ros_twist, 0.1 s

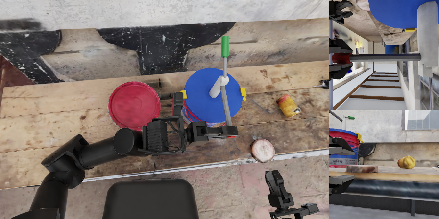R 169 -487 22, 99 14 -2, -2 -2 -100, 43. L 280 -229 294, 5 -100 0, 0 0 100, 21. Camera 151 -4 865, 33 -6 -94, -2 -100 5

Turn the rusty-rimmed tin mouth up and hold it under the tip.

right_twist: {linear: {x: 0.002, y: -0.010, z: 0.004}, angular: {x: -0.04, y: -0.05, z: 0.05}}
right_gripper: {position: 0.042}
left_twist: {linear: {x: 0.000, y: 0.000, z: 0.009}, angular: {x: 0.00, y: 0.00, z: 0.00}}
left_gripper: {position: 0.009}
